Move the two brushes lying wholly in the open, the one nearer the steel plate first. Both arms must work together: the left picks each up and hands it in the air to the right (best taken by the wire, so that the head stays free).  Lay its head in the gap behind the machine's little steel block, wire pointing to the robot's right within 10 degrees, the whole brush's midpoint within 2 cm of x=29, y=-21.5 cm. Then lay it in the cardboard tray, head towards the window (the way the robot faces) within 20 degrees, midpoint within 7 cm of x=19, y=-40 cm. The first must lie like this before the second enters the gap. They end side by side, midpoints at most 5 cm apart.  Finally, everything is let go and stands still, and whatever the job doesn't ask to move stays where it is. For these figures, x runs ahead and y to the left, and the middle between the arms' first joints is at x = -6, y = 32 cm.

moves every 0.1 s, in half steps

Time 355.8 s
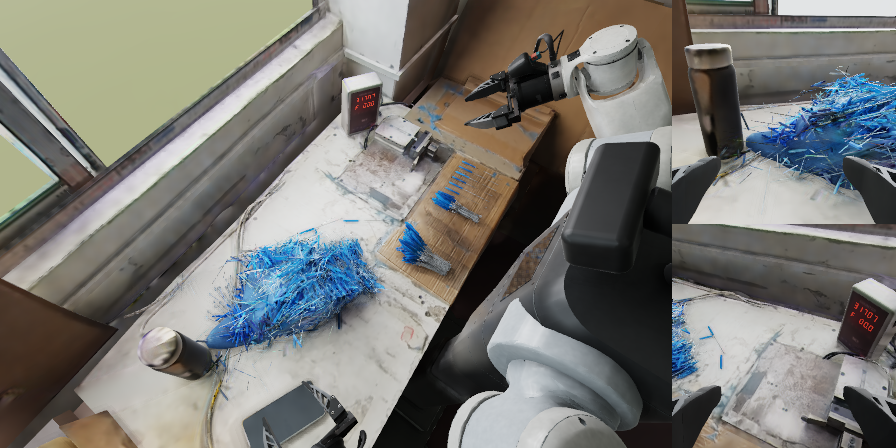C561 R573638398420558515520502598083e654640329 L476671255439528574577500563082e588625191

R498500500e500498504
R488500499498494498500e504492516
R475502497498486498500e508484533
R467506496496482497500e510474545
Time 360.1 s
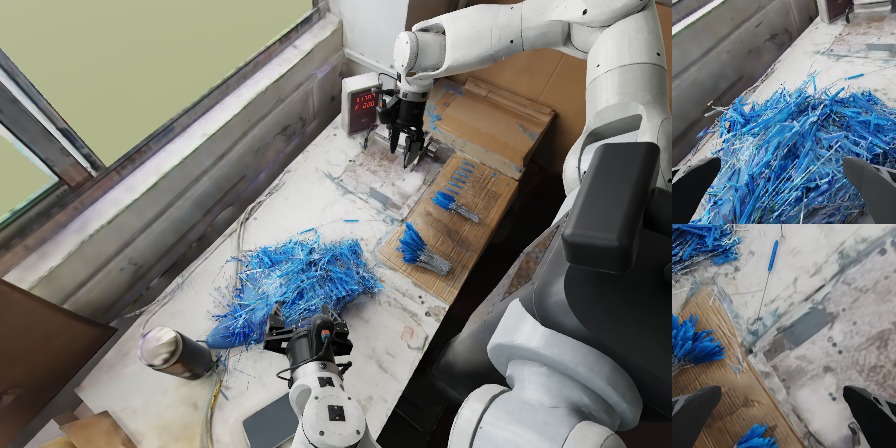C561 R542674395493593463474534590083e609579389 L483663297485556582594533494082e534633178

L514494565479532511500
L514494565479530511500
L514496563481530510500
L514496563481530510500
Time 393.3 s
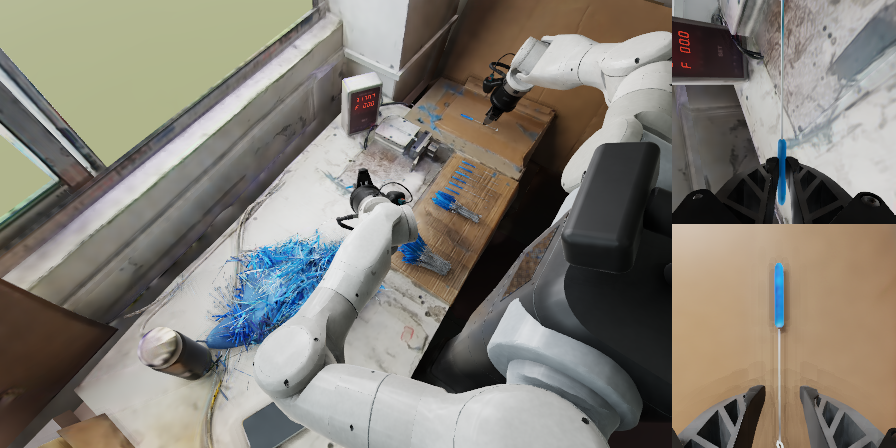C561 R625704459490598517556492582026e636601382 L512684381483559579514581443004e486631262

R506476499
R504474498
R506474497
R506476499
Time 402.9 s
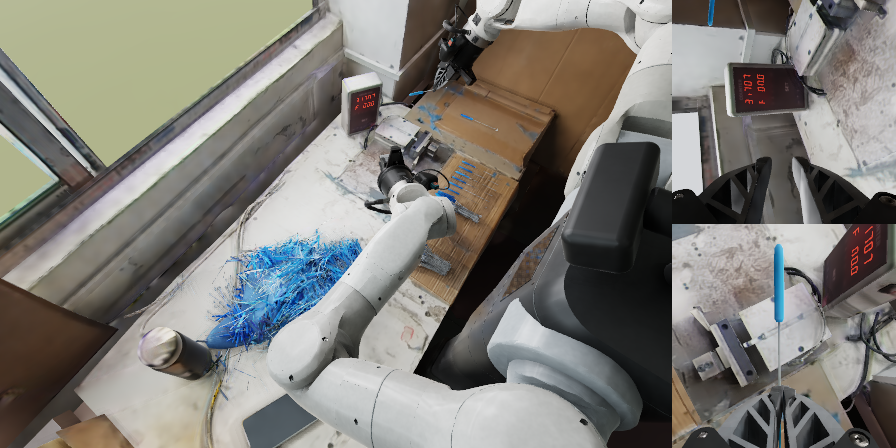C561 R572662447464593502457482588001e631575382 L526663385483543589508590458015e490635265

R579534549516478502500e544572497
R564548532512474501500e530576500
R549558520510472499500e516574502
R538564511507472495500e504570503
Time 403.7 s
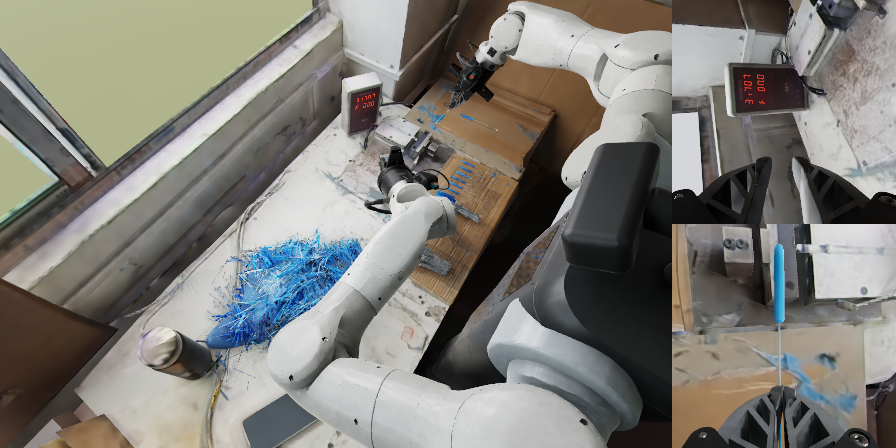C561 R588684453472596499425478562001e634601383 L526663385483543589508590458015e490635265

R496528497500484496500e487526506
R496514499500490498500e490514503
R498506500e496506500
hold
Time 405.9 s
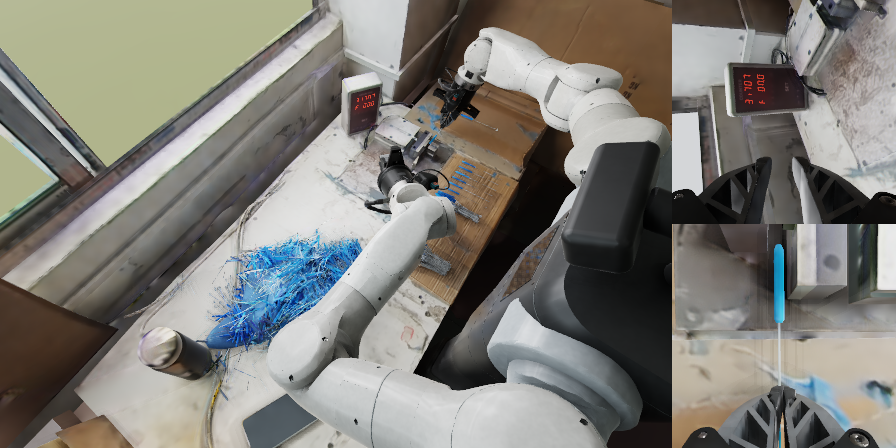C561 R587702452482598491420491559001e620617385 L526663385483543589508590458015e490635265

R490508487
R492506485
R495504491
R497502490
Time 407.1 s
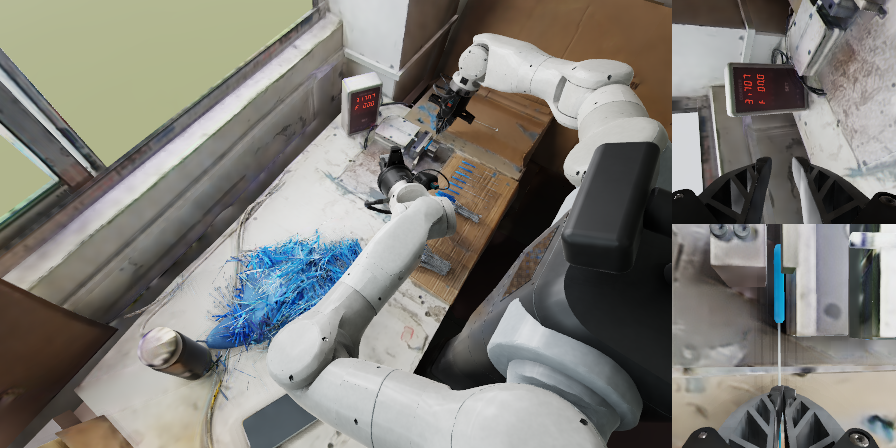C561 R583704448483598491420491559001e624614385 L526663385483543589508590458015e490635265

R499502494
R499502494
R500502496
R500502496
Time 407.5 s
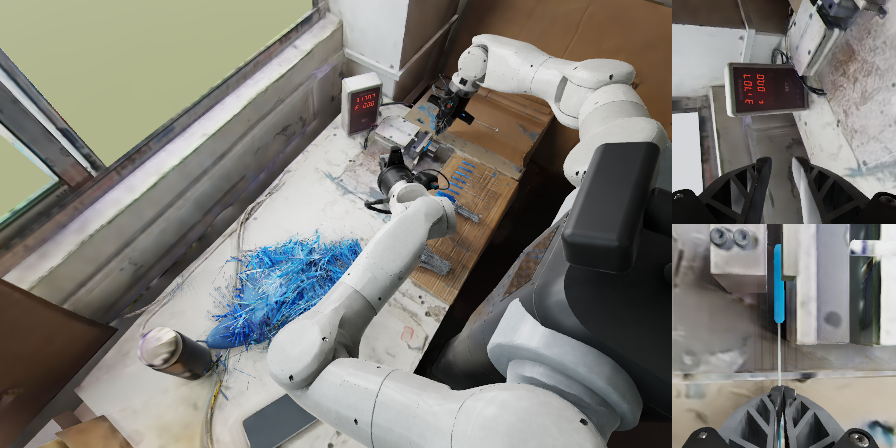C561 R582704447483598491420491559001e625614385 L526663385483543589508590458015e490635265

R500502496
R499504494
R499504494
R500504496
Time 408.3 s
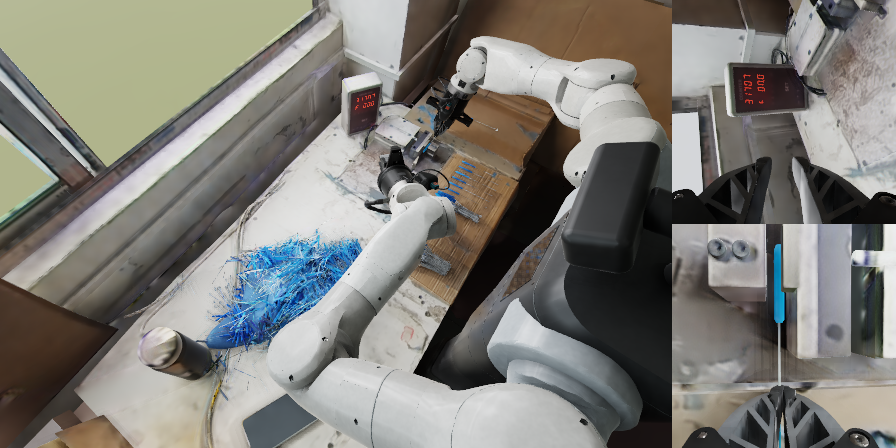C561 R581704446483598491420491559001e625614384 L526663385483543589508590458015e490635265

R500506496
R501506496
R502506498
R502508498
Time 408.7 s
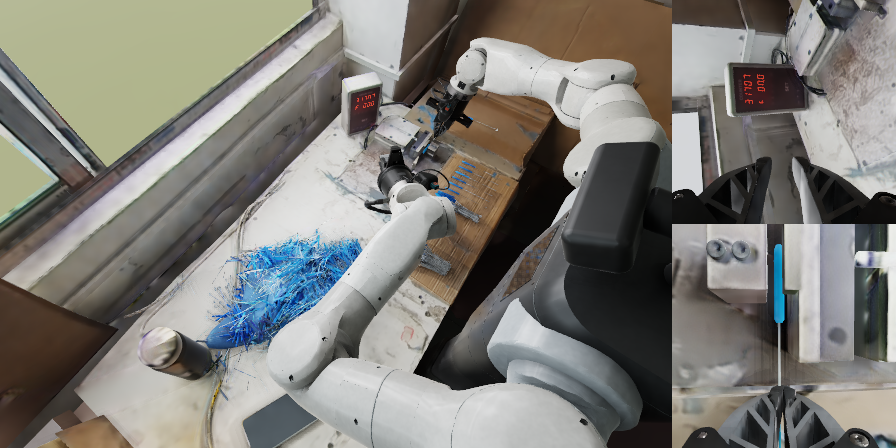C561 R581705445483598491420491559001e625614384 L526663385483543589508590458015e490635265

R500506498
hold
hold
hold
R502502498500500500514
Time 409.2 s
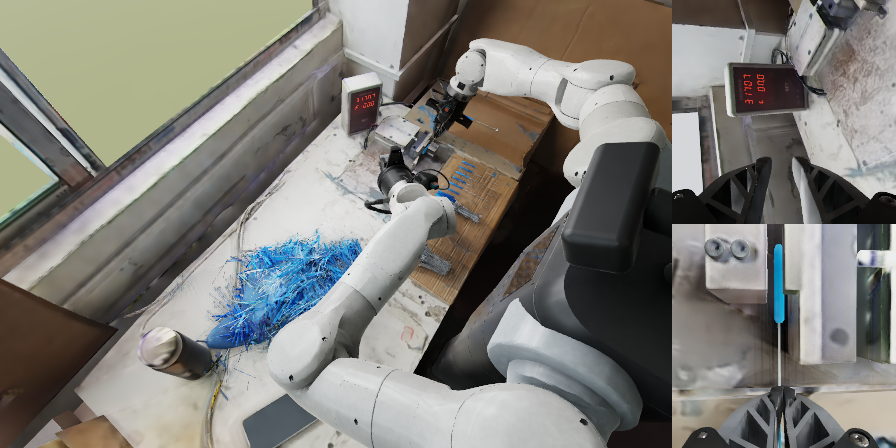C561 R581706445482598491420491559002e625614384 L526663385483543589508590458015e490635265

R502502500500500500511
R502500500500500498507
hold
hold
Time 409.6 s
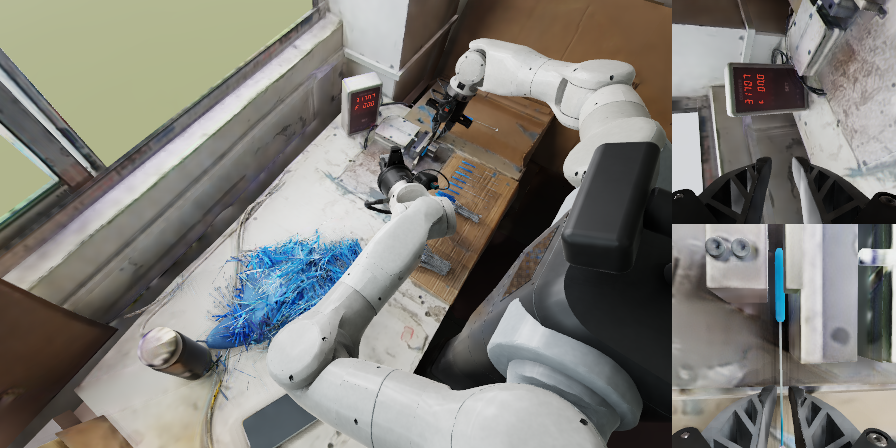C561 R581706445483598491420491559011e625614384 L526663385483543589508590458015e490635265

hold
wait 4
R500502500500500500489
R500502500500500500489
hold
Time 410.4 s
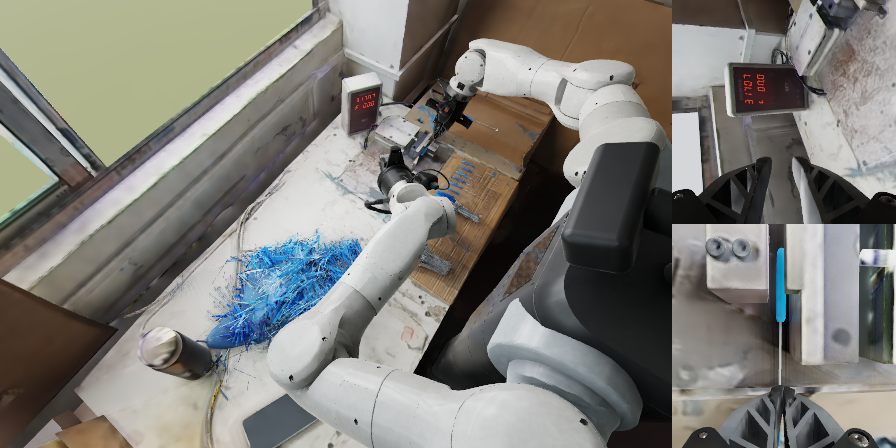C561 R581706445483598491420492559000e625614384 L526663385483543589508590458015e490635265

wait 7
R502496504
R505492507500500502500
R512488515503500506500
R517486524505500507500
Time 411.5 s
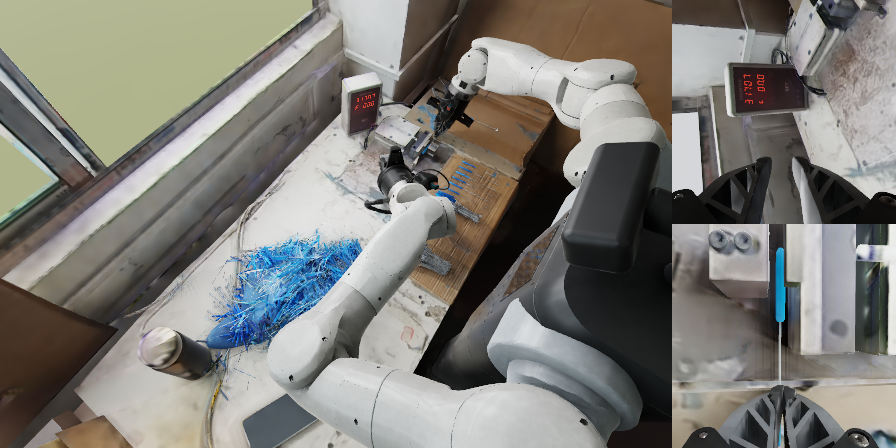C561 R582705447481598492420489559000e626614384 L526663385483543589508590458015e490635265

R522488528507500507500
R519490526507502509500
R523492525507502509500
R523492525507500507500
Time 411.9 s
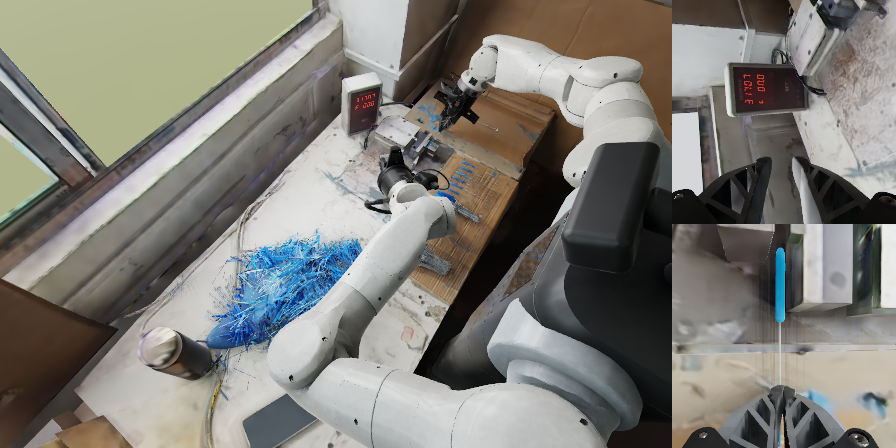C561 R585704451475597496421482558000e627613384 L526663385483543589508590458015e490635265

R527494519502508504500
R528494515500518502500
R532494512500524500500
R533494508500524500500
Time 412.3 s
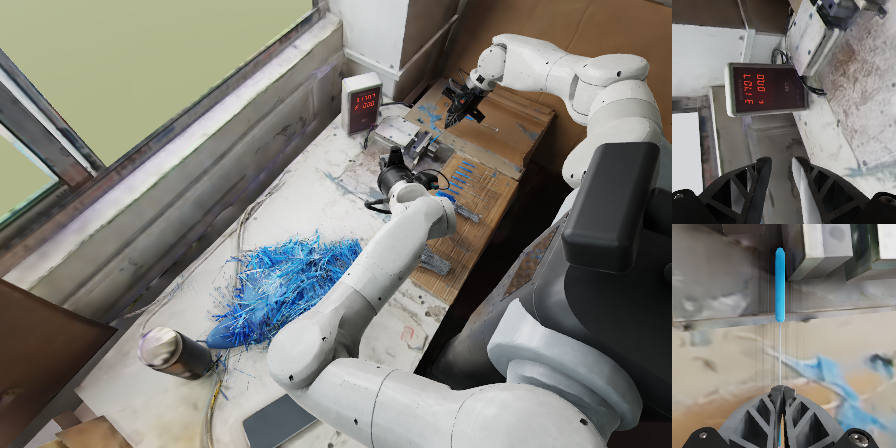C561 R591703454473596500429480568000e629611384 L526663385483543589508590458015e490635265

R531496504500522500500
R533498504498522498500
R532498502498524498500
R534498502498526498500
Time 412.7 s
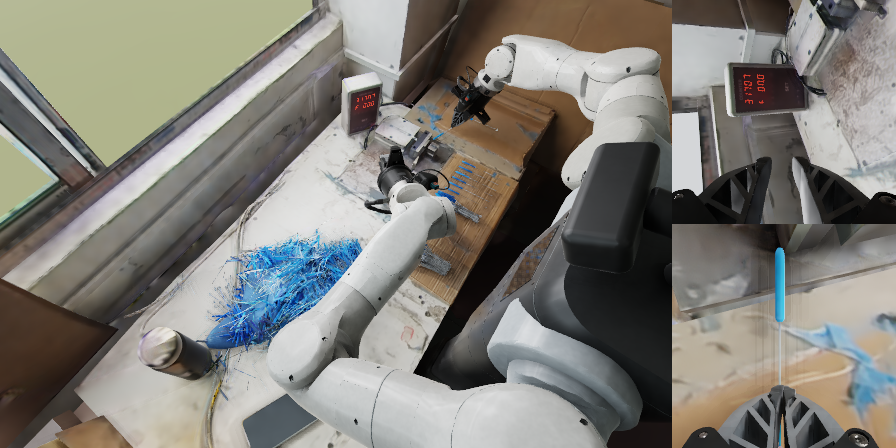C561 R597703454473596503442481579000e632607383 L526663385483543589508590458015e490635265

R534498502498526498500
R532498500498526498500
R534498500498526498500
R534498498498528498500
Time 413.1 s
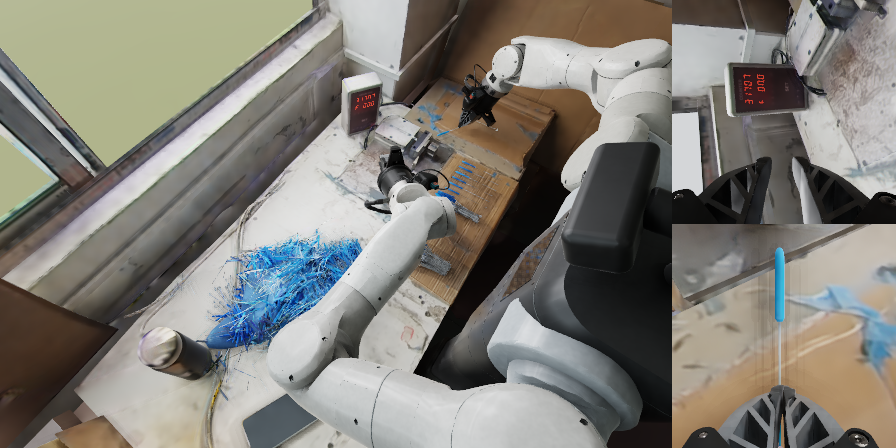C561 R602703454475597506457483589000e635604382 L526663385483543589508590458015e490635265

R534498498498530498500
R532498498498530498500
R532498496498530498500
R534498496498532498500
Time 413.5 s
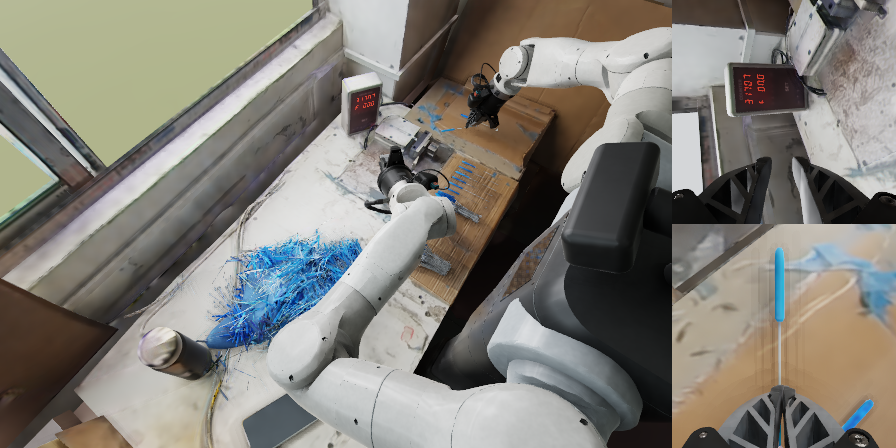C561 R608703453476597510478485596001e637599382 L526663385483543589508590458015e490635265

R534498496498534496500
R530498494498534498500
R518496496498522500500
R520498496498522498500
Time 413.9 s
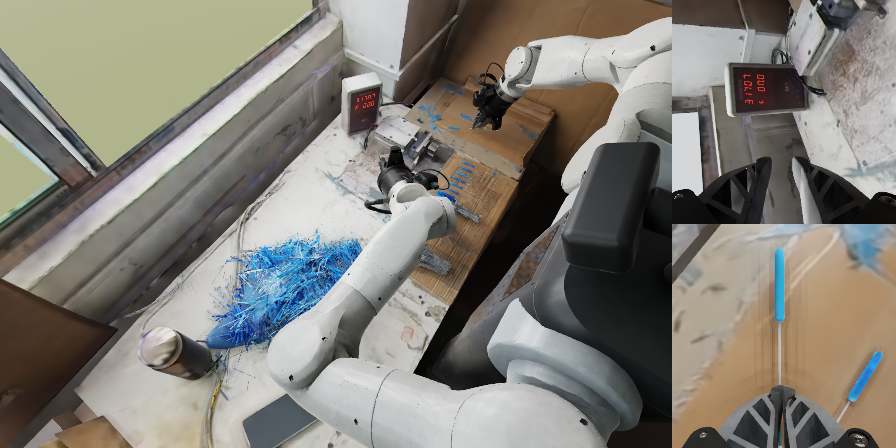C561 R613703452480597513503487599001e637594381 L526663385483543589508590458015e490635265

R518496498498530498500
R516496498498522498500
R512496499498522498500
R514494498498530498500
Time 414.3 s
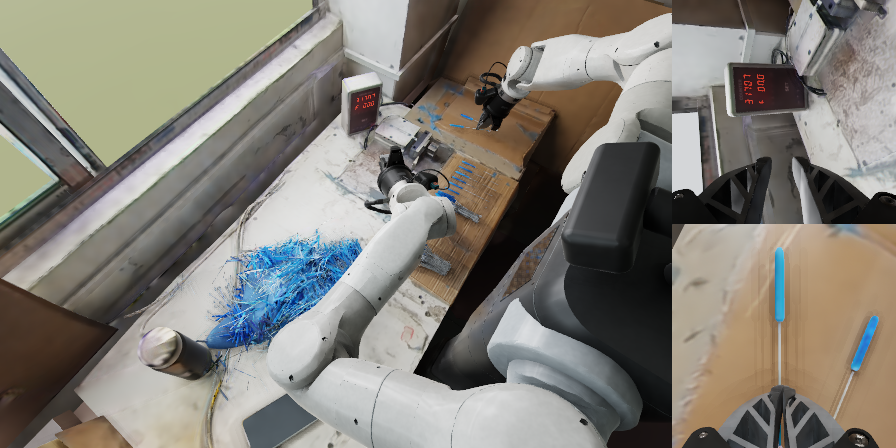C561 R616703451484598515522489597001e638592381 L526663385483543589508590458015e490635265

R510494501500524500500
R510494501500524500500
R510494499498530500500
R506494501498522500500
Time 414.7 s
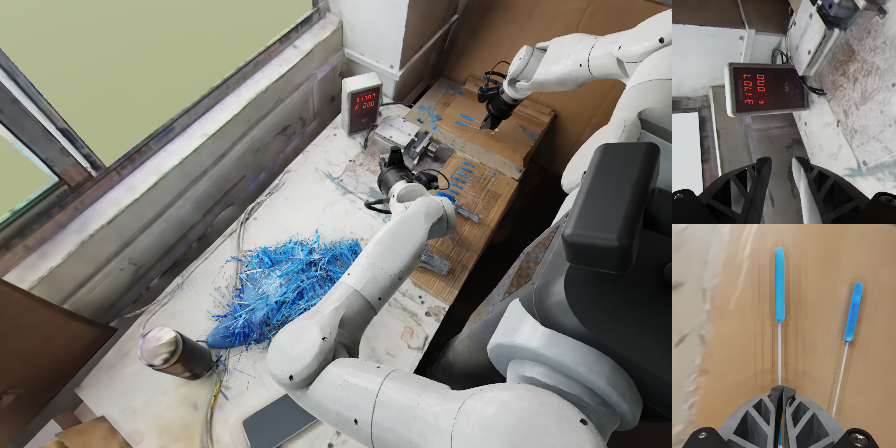C561 R619703450487598516540491591001e638590381 L526663385483543589508590458015e490635265

R504498503498520500500
R505500505500526500500
R502500504500518500500
R500500502500508500500
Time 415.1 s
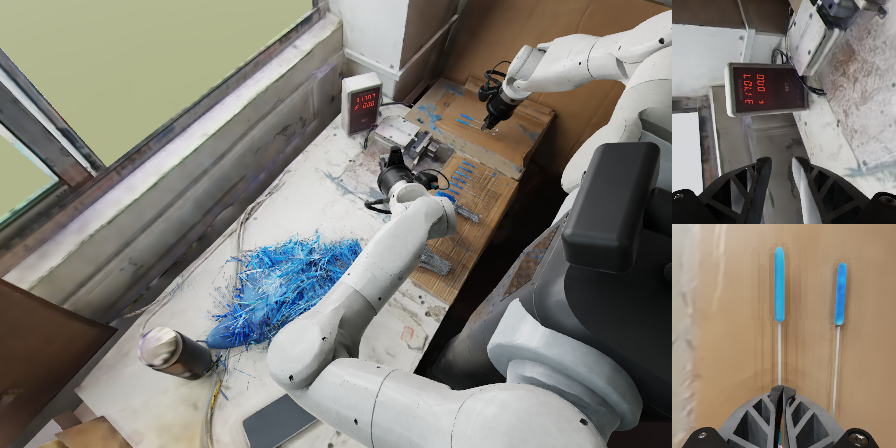C561 R620704450490598516552491585001e638591381 L526663385483543589508590458015e490635265

R501500506500506500500
R501500508
R499498508502504502500
R499498508
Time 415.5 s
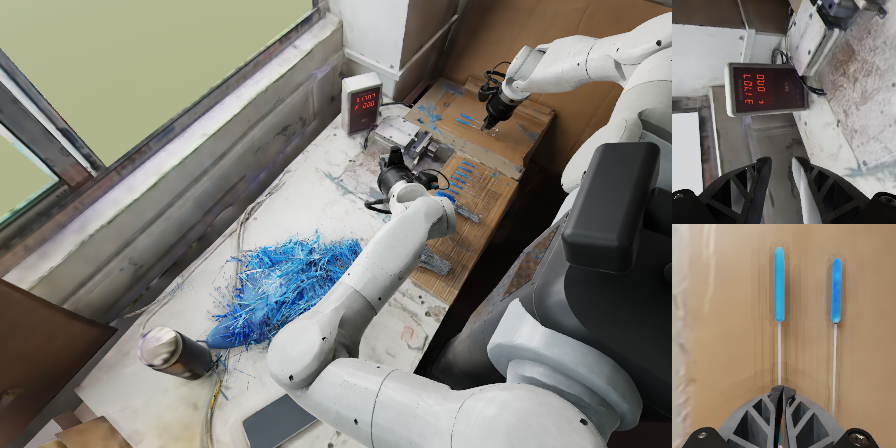C561 R620704451490598517555491583001e638592381 L526663385483543589508590458015e490635265

R501500506500502500500
R501500506
R499498508
R499496508502502502500
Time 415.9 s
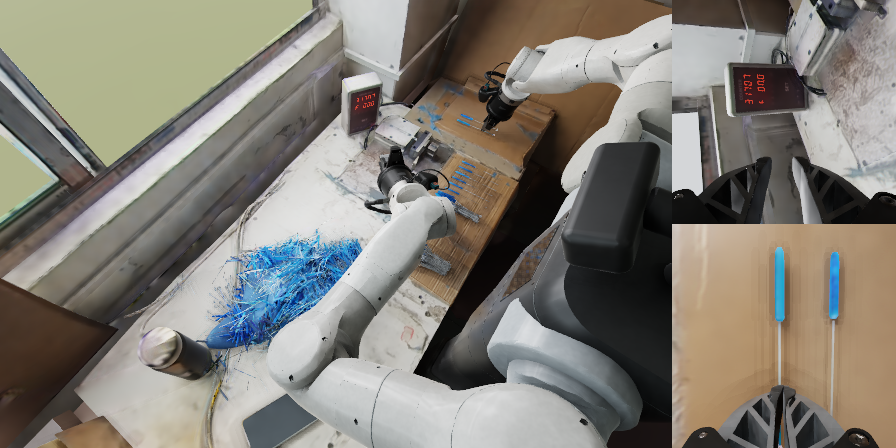C561 R621705451491598516556491583001e638593381 L526663385483543589508590458015e490635265

R499498508
R501498508
R501500508
R499500508
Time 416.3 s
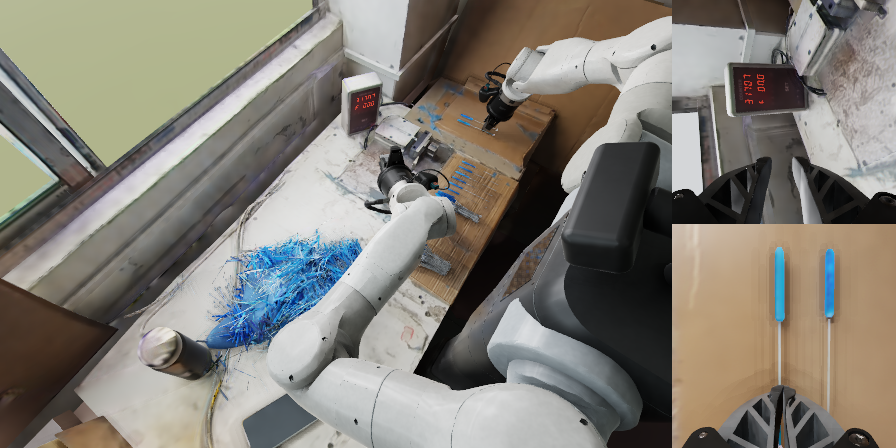C561 R621706452491598517556491582001e638594381 L526663385483543589508590458015e490635265

R497498508
R497498508
R499498508
R499498506
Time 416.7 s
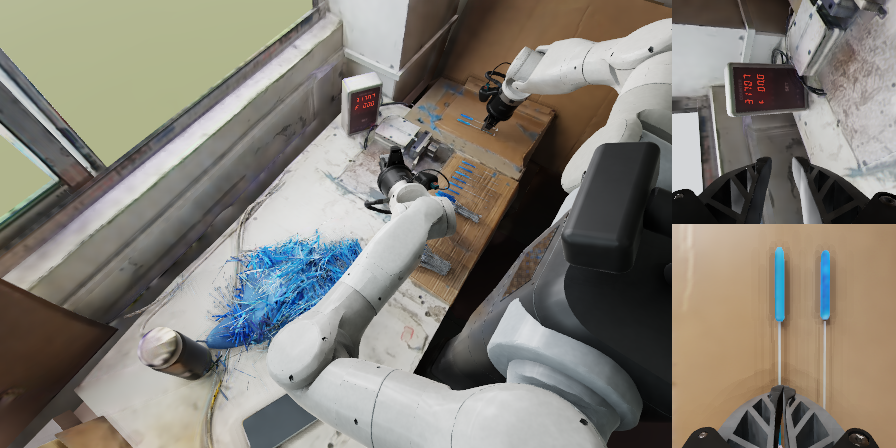C561 R621706453491598517556491582001e637595381 L526663385483543589508590458015e490635265

R499498504
R496498502
R496498502
R496498502
R496498502
R496498502
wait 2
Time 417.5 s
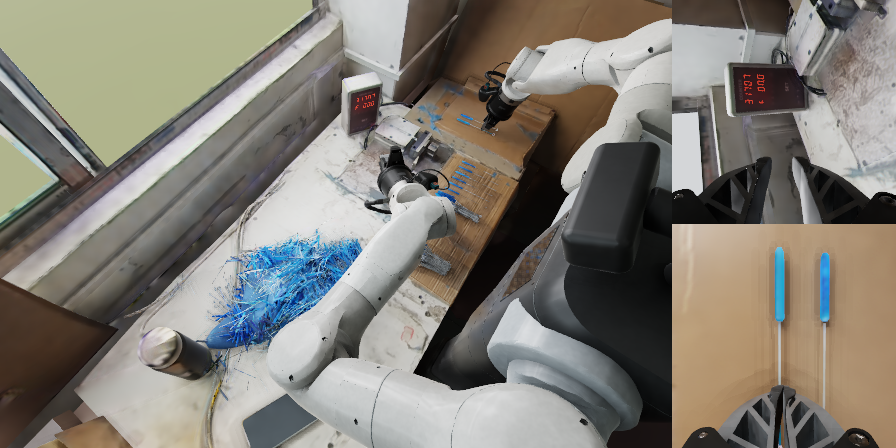C561 R621706453490598517556491582001e637595381 L526663385483543589508590458015e490635265

hold
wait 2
R500496500500500500518
R500494500500500500518
R502486502500500500513
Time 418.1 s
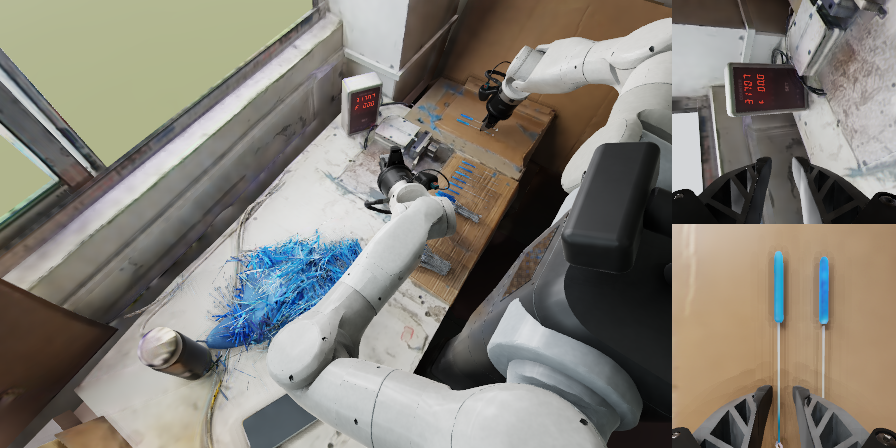C561 R621705453490598517556491582017e638594381 L526663385483543589508590458015e490635265

R502482500
R502478500
R502476498
R504474498
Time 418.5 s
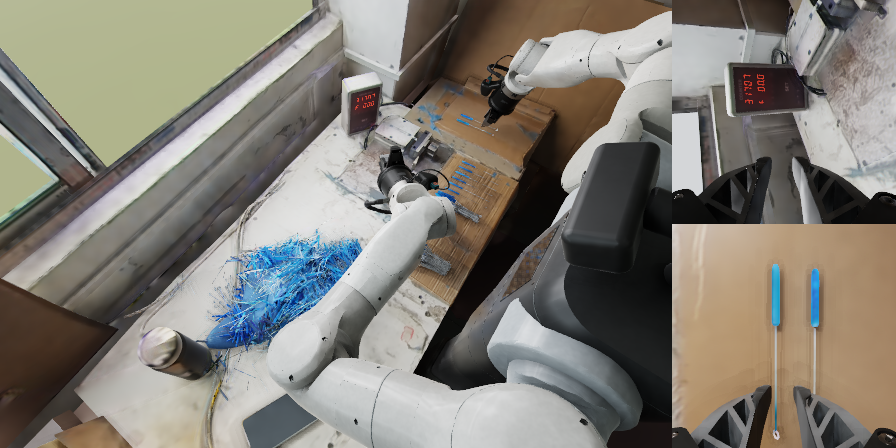C561 R621700454490598518556491582018e638591381 L526663385483543589508590458015e490635265

R504476498
R503476496
R501476496
R502474498
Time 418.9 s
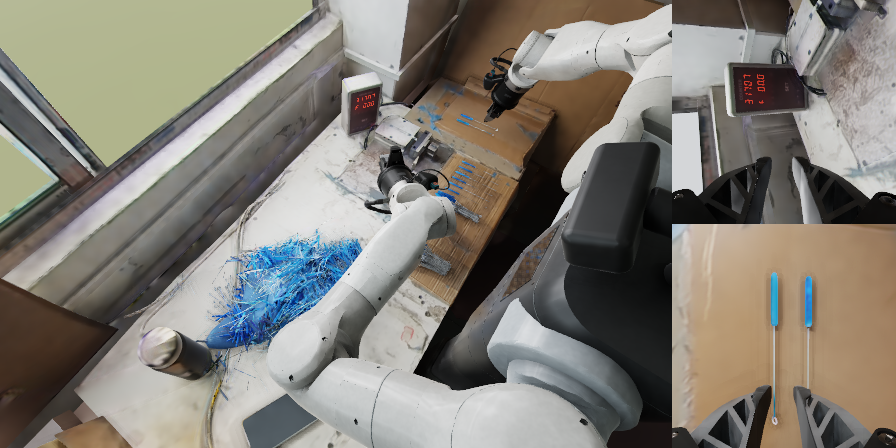C561 R621695453490598517556491583018e638586380 L526663385483543589508590458015e490635265

R502476498
R504478498
R504482498
R504490498
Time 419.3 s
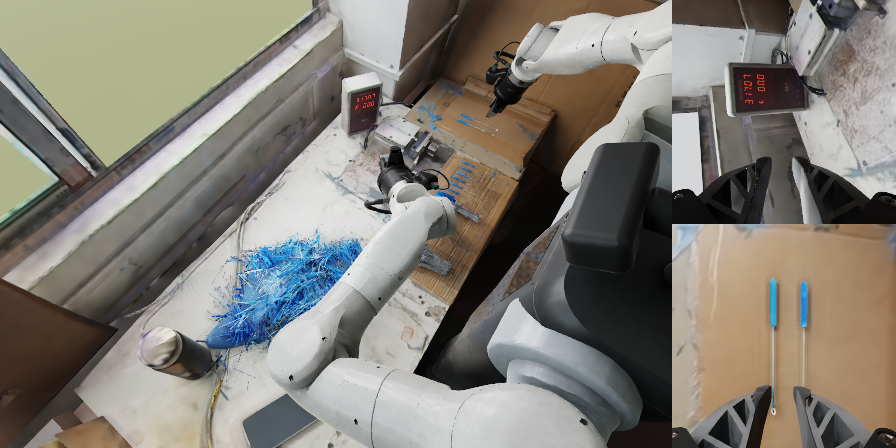C561 R621691454490598517556491583018e639583379 L526663385483543589508590458015e490635265

R502498498
hold
hold
hold
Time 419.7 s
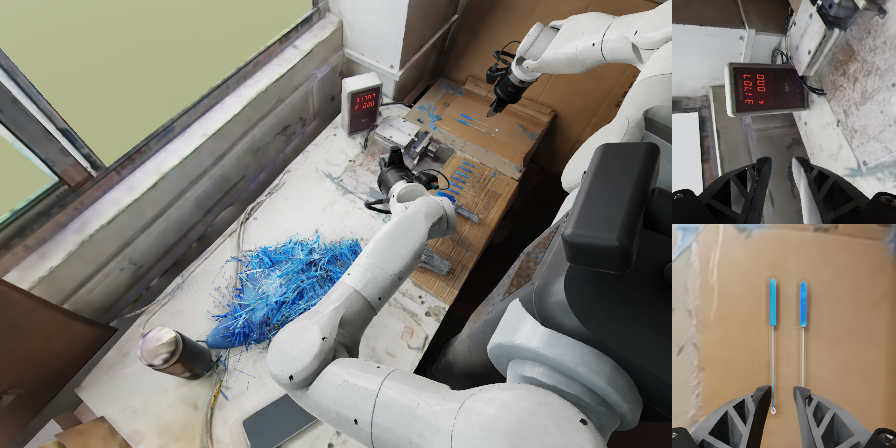C561 R621691454490598517556491583018e639583379 L526663385483543589508590458015e490635265

hold
hold
hold
hold
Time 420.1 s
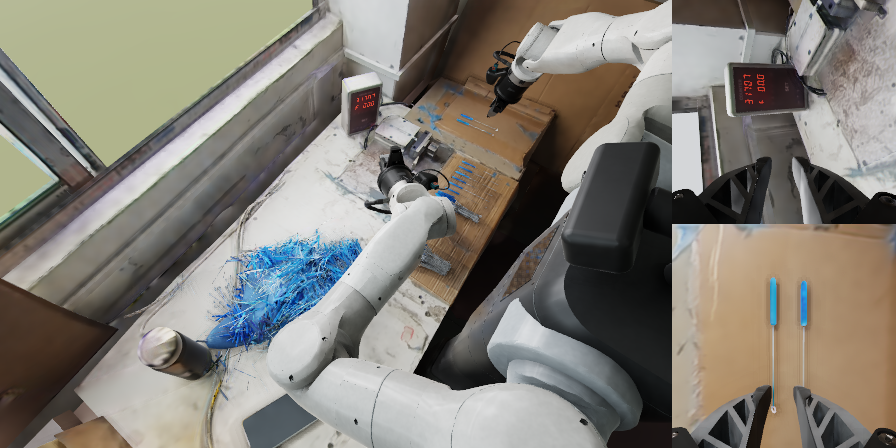C561 R621691453490598517556491582018e639583379 L526663385483543589508590458015e490635265

hold
hold
hold
hold
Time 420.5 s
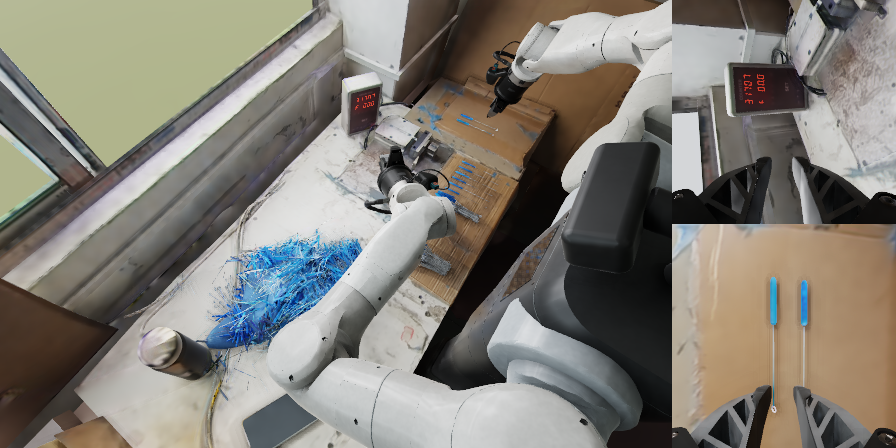C561 R621691453490598517556491582018e639583379 L526663385483543589508590458015e490635265

done
